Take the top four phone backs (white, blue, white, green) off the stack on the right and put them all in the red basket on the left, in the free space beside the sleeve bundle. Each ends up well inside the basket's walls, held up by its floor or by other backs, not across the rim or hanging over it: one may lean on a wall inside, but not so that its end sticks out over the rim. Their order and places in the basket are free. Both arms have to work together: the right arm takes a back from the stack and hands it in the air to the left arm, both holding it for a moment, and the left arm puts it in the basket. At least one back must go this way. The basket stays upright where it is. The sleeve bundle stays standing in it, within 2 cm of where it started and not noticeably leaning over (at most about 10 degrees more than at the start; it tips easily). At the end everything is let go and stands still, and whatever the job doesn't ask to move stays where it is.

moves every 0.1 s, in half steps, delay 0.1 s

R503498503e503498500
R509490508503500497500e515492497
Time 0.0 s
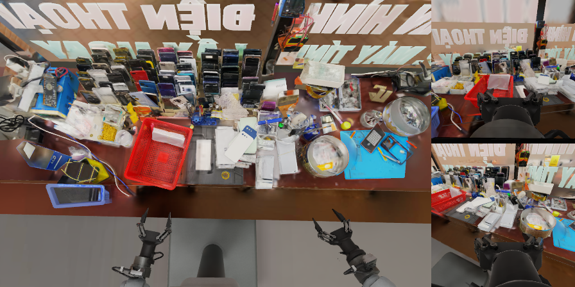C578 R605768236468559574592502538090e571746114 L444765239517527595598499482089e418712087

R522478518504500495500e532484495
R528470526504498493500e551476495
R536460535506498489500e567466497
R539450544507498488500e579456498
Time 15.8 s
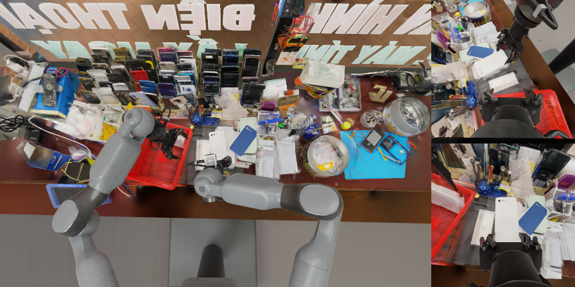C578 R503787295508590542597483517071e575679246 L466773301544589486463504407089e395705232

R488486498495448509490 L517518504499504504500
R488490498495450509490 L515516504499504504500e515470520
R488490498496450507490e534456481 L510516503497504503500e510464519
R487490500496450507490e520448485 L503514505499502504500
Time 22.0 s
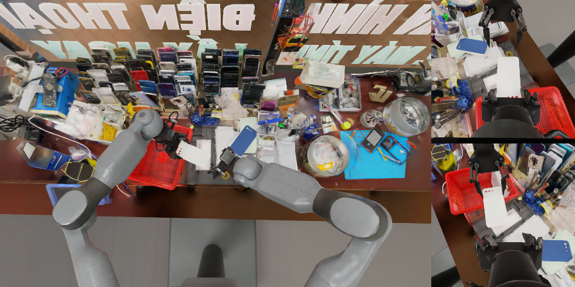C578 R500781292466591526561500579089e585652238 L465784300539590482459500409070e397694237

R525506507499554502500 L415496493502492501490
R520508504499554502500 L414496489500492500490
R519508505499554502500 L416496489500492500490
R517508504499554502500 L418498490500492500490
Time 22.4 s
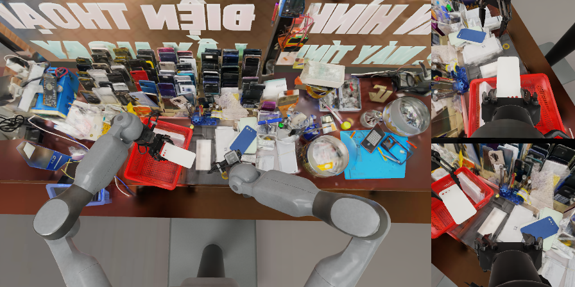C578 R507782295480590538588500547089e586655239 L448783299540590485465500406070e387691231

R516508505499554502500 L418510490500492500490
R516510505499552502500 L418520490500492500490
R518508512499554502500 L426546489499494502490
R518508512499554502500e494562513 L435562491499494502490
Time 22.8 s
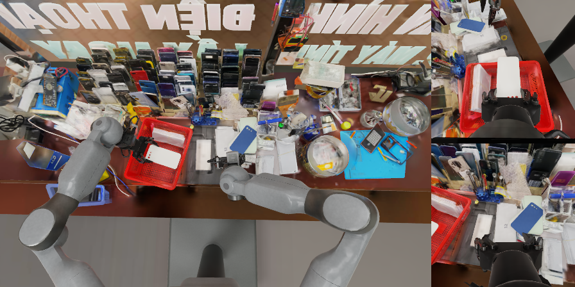C578 R513784298497590543600500507089e583660241 L431785297541590488470501405070e380691225

R517508514500554500500e497574513 L455576492
R516514505497558503500 L465580495499496502490e512524504
R516512508497556503500 L483576496e520524511
R515508513499552502500e481560510 L495568496
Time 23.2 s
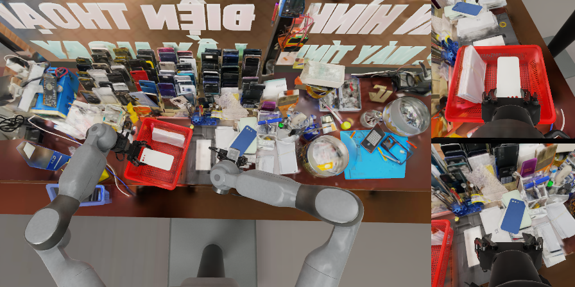C578 R518785301515590540594500465089e581671244 L423799296541591489473500404070e381696224

R519532521500542500500e491578505 L498560499
R516564521500532503500 L498554499
R517570514499516502500 L497542500
R511558514 L497536497
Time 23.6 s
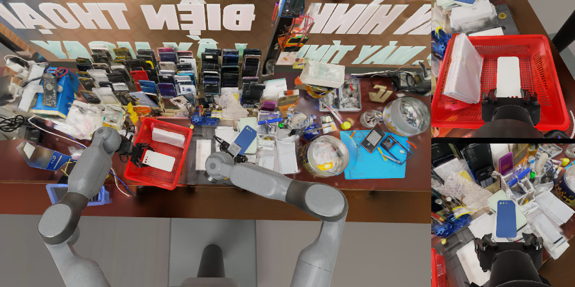C578 R523792305525590535581501441089e577683245 L423810296541590488473500404070e385701226

R510540510e508560491 L498526499
R508530506e510558488 L498518499
R500520497 L500510500
R501508498 L500506500
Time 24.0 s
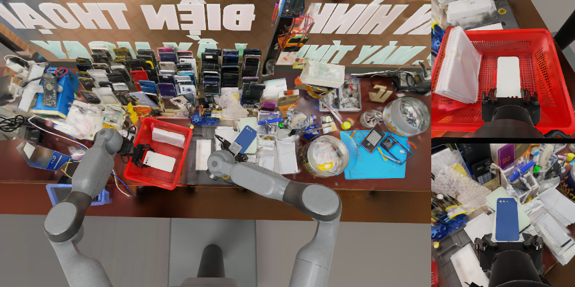C578 R524799307525590535581501441089e578691244 L423814296541591488473500404070e387703227

L501504498
hold
hold
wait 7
L500500500500500500519
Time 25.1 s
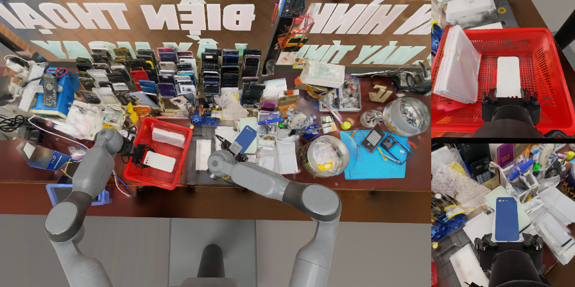C578 R524800307525590535580501441089e578692244 L423815295541591488473500404070e387703227

R500498500 L500500500500500500519
R500498500500502500465 L500500500500500500517
R500498500500500500465e503510497 L500500500500500500505
R500500500500500500476e503510497
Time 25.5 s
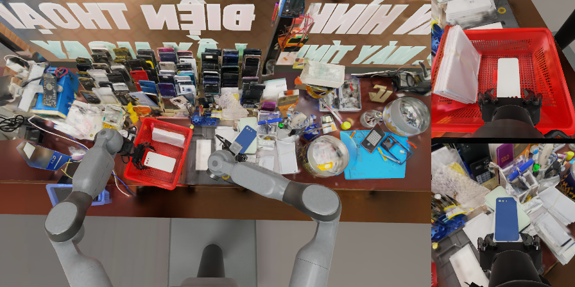C578 R525799307525590535580501440075e578692244 L423815295541591488473500404088e387703227

R498502496499500502485
R500500497500500500485
R500500497500500500485
R490486487 L500488500
R482472475 L500476500
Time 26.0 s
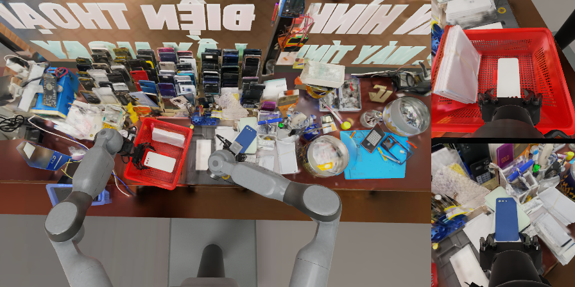C578 R525799307525590534580500440071e579693244 L423815295541591488473500404088e386703227

R473436476500494500490 L497452503
R472408477500486500490 L497436503
R466430488502464501490 L502414504
R462470490502444501490 L505402504
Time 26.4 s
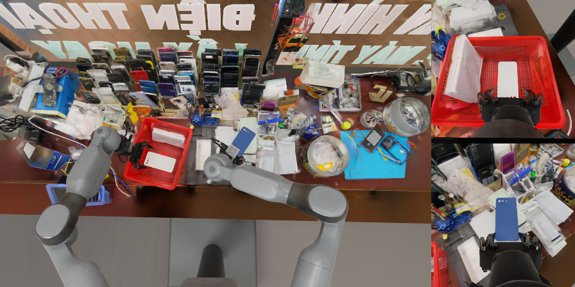C578 R521789302524591535583499444071e580688244 L422808295540591488473499404088e384699225

R469494485500440500490 L516398508
R471494484500440500490 L531400507501502498500
R472492487500440500490 L553416507501506498500
R473494486500442500490 L571430511501508498500
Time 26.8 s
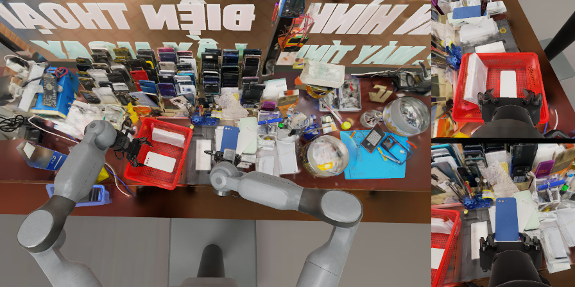C578 R511785300504591542600501490071e587682241 L426787296540591488472499404088e379691224

R473494486500442500490 L589456511501510498500
R471494484500440500490 L600472514501510498500
R472492487500440500490 L599490511500510500500
R473492489501442498490 L598496513501510498500
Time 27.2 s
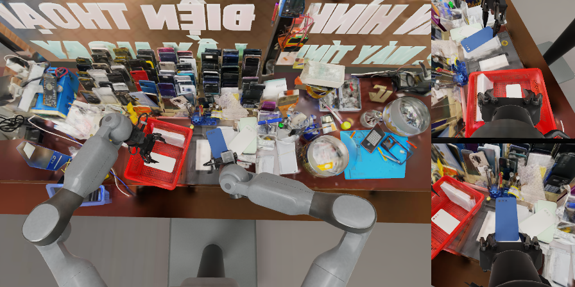C578 R504784296484591539594501535071e593678238 L444780298539591485466499406088e385688229

R473492489501442498490 L587500514501508498500
R473494489500442500490 L577502514500506500500
R478494495500450500490e481442508 L565504512500506500500
R481496498501454498490e467432512 L556502510500506500500
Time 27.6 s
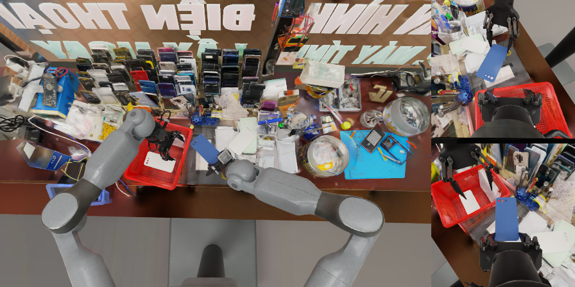C578 R497783293468590529570502572070e595673237 L462780300538591483460500409088e395689237

R486492501504462495490 L542502509e535488521
R487494500501472498490 L536502506500502500500e530486520
R490498497500478500490e467456509 L519500508
R493500499501484498490e461450510 L515498507
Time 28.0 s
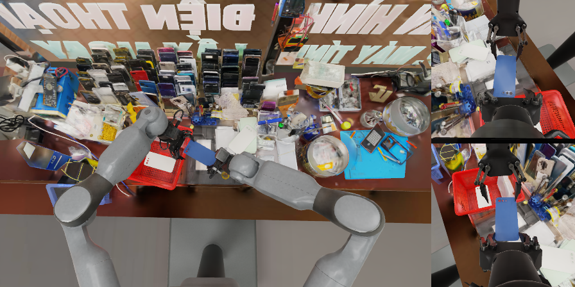C578 R494782292462590520549501587070e590664239 L472781301538591481457500410088e402688241

R499498502503492497490 L506496505
L500496503
L497496503
L497496503
